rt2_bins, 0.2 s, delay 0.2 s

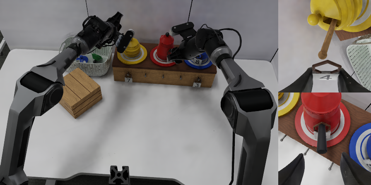R 515 -140 186, 49 29 -82, 51 -86 0, 45. L 586 108 220, 75 -4 -66, -54 53 -65, 29. Camera -205 -59 891, 61 5 -79, 9 -100 0

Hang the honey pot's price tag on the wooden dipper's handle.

0 128 128 128 128 128 128 138 130 125 124 128 128 128 255
